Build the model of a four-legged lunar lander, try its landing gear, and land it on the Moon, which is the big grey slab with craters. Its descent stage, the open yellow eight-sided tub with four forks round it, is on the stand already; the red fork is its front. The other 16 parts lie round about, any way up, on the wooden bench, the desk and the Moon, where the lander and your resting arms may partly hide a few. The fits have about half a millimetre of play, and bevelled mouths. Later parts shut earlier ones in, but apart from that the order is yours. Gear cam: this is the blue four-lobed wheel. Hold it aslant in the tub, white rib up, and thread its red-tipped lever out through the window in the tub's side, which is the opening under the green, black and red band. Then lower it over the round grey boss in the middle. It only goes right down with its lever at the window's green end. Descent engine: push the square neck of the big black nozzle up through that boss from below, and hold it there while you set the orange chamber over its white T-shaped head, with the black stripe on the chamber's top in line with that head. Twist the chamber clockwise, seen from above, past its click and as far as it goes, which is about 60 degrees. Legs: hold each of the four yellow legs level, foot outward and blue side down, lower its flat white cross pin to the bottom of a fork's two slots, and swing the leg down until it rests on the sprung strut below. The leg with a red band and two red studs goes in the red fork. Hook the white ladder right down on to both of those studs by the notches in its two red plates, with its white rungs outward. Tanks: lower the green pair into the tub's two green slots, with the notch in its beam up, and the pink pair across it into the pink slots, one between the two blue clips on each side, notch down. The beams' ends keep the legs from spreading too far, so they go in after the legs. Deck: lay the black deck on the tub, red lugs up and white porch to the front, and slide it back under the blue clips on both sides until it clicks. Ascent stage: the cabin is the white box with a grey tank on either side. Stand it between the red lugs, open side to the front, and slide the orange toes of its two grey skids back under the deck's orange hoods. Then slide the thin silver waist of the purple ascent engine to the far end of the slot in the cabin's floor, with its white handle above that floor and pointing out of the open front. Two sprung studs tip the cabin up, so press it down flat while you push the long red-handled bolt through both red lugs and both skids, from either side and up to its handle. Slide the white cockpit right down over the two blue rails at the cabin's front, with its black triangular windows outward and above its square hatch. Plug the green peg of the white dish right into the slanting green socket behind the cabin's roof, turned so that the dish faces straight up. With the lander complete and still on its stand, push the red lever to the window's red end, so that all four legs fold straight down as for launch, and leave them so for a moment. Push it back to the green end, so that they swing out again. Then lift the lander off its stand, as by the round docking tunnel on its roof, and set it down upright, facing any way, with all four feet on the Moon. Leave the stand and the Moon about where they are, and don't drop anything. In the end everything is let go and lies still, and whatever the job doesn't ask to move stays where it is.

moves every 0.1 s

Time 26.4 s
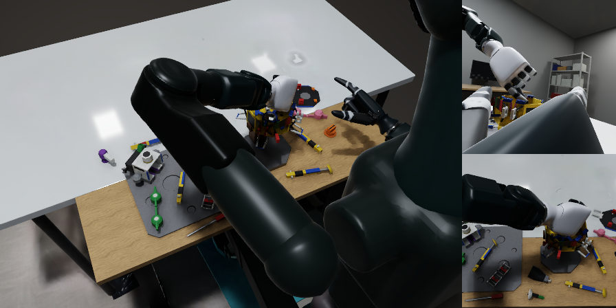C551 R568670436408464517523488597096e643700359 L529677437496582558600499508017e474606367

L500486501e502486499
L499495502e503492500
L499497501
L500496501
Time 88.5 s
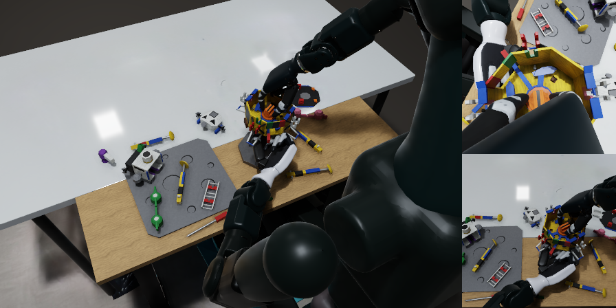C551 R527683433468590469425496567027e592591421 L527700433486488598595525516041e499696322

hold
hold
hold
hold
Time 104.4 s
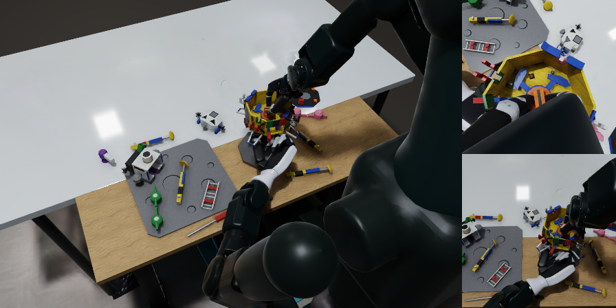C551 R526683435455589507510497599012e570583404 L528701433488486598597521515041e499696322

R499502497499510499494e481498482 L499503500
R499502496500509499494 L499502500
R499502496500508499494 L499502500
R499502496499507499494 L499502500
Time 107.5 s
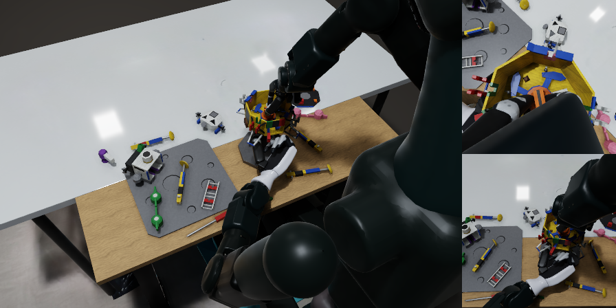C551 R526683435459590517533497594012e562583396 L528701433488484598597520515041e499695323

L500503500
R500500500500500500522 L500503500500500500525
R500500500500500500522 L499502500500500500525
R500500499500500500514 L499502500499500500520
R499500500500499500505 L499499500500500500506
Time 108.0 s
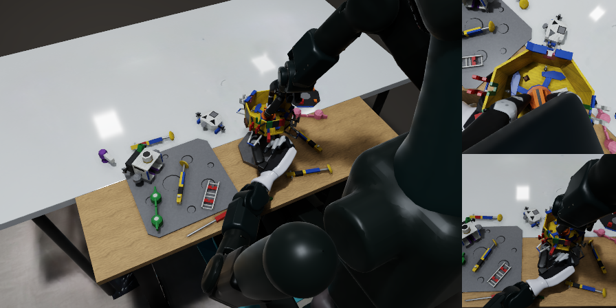C551 R526683435459590517534498594020e562583396 L528702433488485598597521515053e499695323

hold
hold
hold
R500499500
R501498500
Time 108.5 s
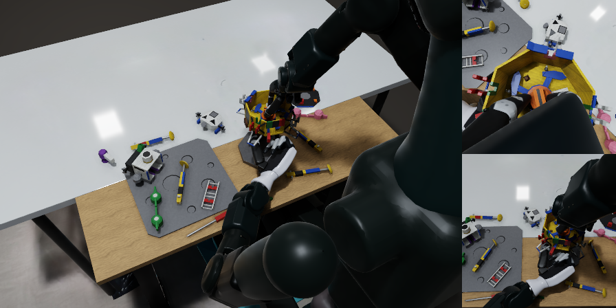C551 R526683434459590517533498594020e562583396 L528702433488485598597521515053e499695323

R500496500 L502499497
R499493499 L503499494
R499489499 L504500492
R499486500 L502502491498499500500
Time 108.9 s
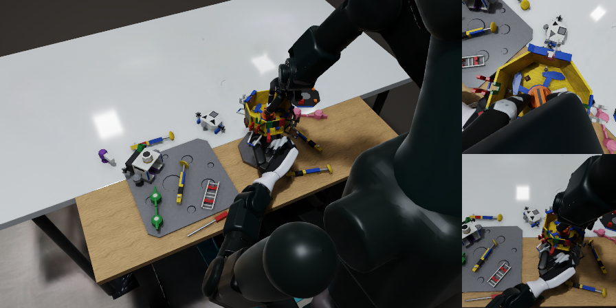C551 R526681434459590516533498594020e562581395 L528701431488485598597519515053e499696321

R500481500 L506502486
R500477500500501501500 L510502481
R501474500 L513503474
R503474501 L513504471498500500500
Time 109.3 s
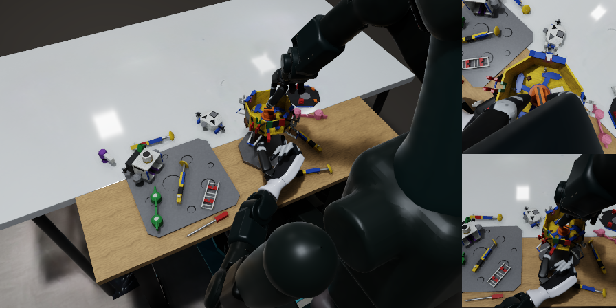C551 R527674434460590516534499594020e563576391 L532700424487485598597520516053e500698314

R502482501 L509504480
R501487501 L508504482
R501490499 L508502483
R501491499 L508502483e497500485
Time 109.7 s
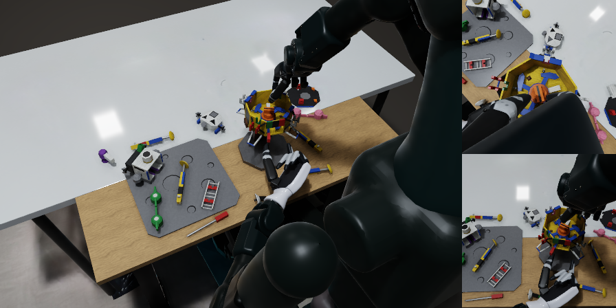C551 R528669434459590516534498594020e564572388 L535701417487486598597519515053e501699308

R501492499 L507503485e496500488
R501494499 L505502488
R501496500 L503501491
R500497500 L503502492
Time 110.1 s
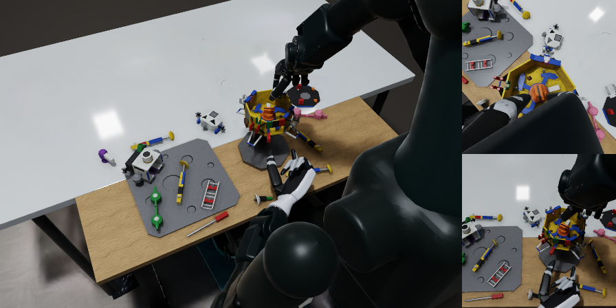C551 R528668434459590516534498594020e564571387 L537701413488487598597520515053e501699304

L502501492
L503501492
L503501492
L501501495
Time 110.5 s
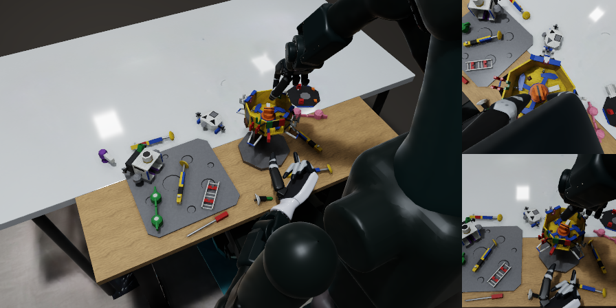C551 R528667434459590516534498594020e564571387 L539701411488487598597519515053e501699302

L500502498e494498500
L499501499e494498502
hold
L498499501
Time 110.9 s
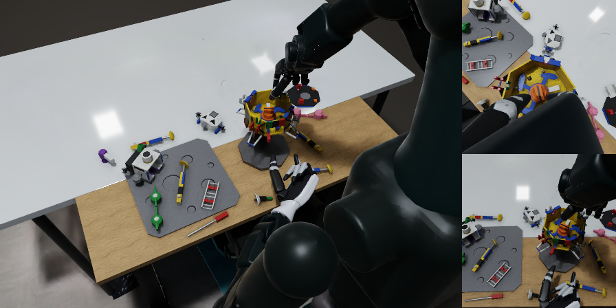C551 R528667434459590516534498594020e564571387 L539702410488487598597520515053e500699301

hold
hold
hold
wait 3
L496489496504498504470
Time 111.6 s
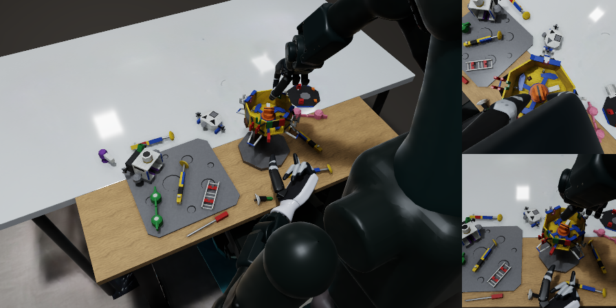C551 R528667434459590516534498594020e564571387 L538701410487486598597521516049e500699301

L492478491509497508470
L490471484513496510486
L489473479513496511500
L490472476513496511500
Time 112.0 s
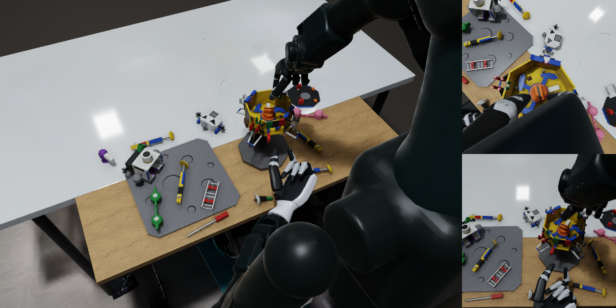C551 R528667434459590516534498594020e564571387 L535689404486466593592530525028e497698297

L491470476514495512500
L494469476514496512500e487494485
L496470476514497511500e487494487
L501471477514498513500
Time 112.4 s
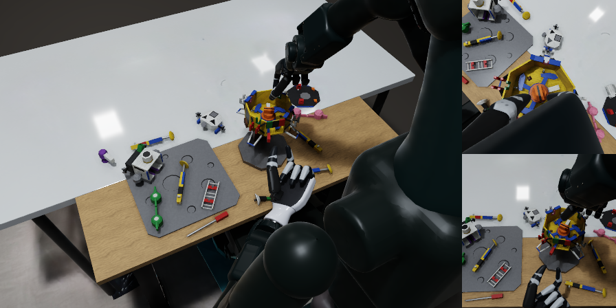C551 R528667434459590516534498594020e564571387 L532677396488445583584539538028e493696292

L504473478513498513500
L507475479513498512500
L508476480513498512500
L510478481513498513500
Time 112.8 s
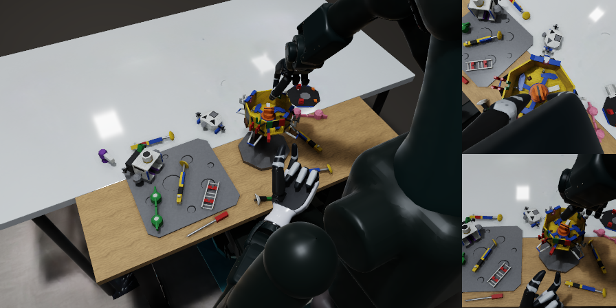C551 R528667434459590516534498594020e564571387 L535666388497429570575545548028e491695290

L511478482514499514500
L512481483513499514500
L513483483513499514500
L515485483513499514500
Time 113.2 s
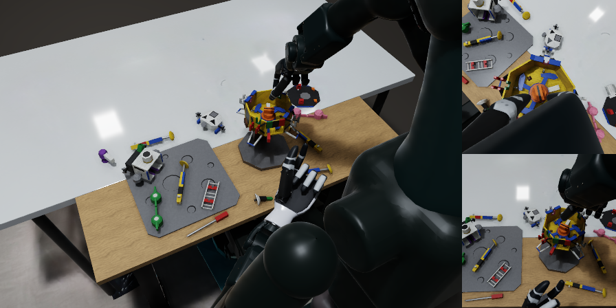C551 R528667434459590516534498594020e564571387 L540659381512417555565548559028e489694289

L516486484513499514500
L516489485512499514500
L516490486512498514500
L517493486512498515500
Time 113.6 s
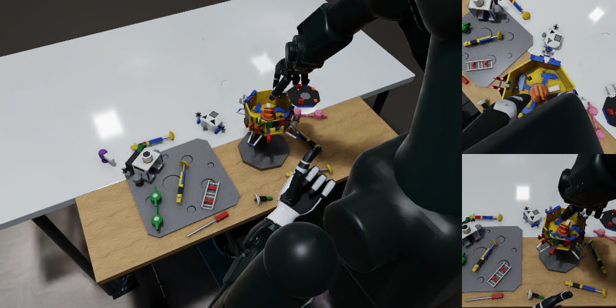C551 R528667434459590516534498594021e564571387 L546655375528413540554549569028e488694289

L518495487512499515500
L518498488511499515500
L518500490511498516500
L517503491511498516500
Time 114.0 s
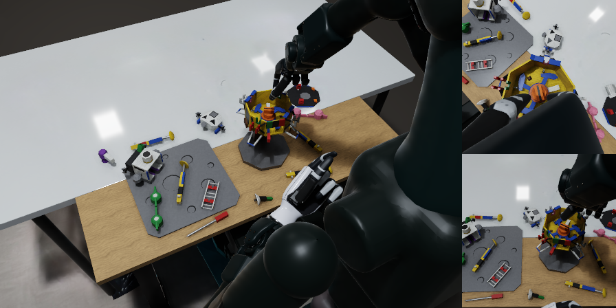C551 R528667434459590516534498594021e564571387 L554654370546415526542547578028e487693291

L517504492510498516500
L516506494510498516500
L516507494510498516500e501501503
L515510496510497516500e501501503
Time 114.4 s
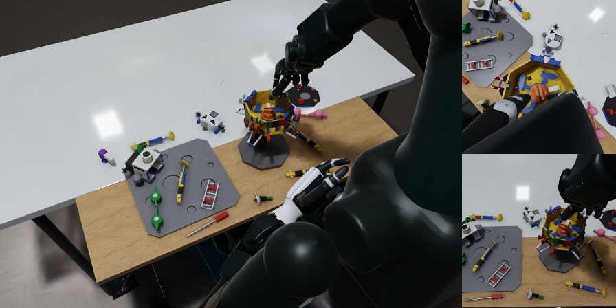C551 R528667434459590516534498594021e564571387 L560657366564425515530542586028e485693293

L514510498509496516500
L513512500509496516500
L512513501509497516500
L511516503509497517500
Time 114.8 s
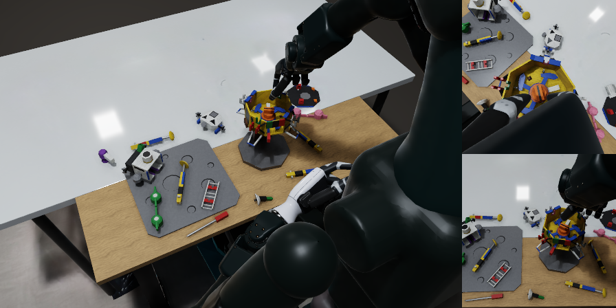C551 R528667434459590516534498594021e564571387 L564661366577437510518536592028e485692294

L510516504509496517500
L508517505508496517500
L507518506508496517500
L505519509508495518500
